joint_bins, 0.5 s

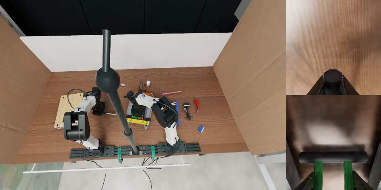R joints 39 112 75 -55 -4 52, 254 -25 38, -9 2 -100, -22 -98 0, 42. L joints 0 93 58 -53 0 -78, 276 251 67, 3 0 -100, 98 -20 3, 18. Camera -149 -35 1010, 51 -3 -86, -5 -100 0

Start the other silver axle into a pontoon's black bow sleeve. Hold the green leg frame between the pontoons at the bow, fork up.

128 128 128 127 129 127 0 117 127 126 128 128 117 0
